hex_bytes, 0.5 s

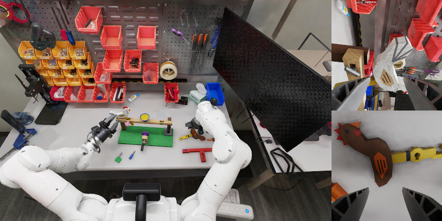R 221 980 643, -5 96 28, -98 1 -21, 48. L -263 834 591, 53 -7 85, -14 -99 0, 47. Camera 1046, 3 78 62, 100 -3 0

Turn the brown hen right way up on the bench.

8527C185080384B84D60B800800800800800800671
